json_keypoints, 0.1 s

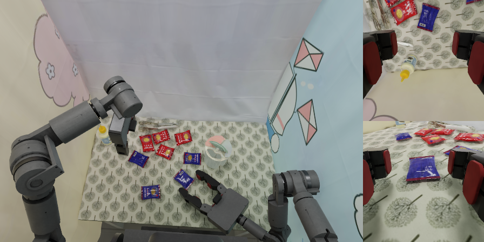R 362 -20 47, 58 76 -31, 77 -63 -11, 106. L 485 280 267, 7 12 -99, -99 13 -6, 106. Camera 37 11 1261, 49 3 -87, 6 -100 0
{"right": {"points": [292.8, -110.9, 83.9, 313.8, 19.7, 54.0, 410.7, -59.8, 40.6]}, "left": {"points": [476.4, 265.8, 385.3, 423.0, 288.6, 262.9, 547.6, 272.0, 270.2]}}

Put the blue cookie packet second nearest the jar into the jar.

{"right": {"points": [289.8, -111.5, 78.8, 313.2, 18.8, 49.9, 409.9, -61.5, 40.6]}, "left": {"points": [476.4, 265.7, 385.3, 423.0, 288.5, 262.8, 547.7, 271.9, 270.1]}}
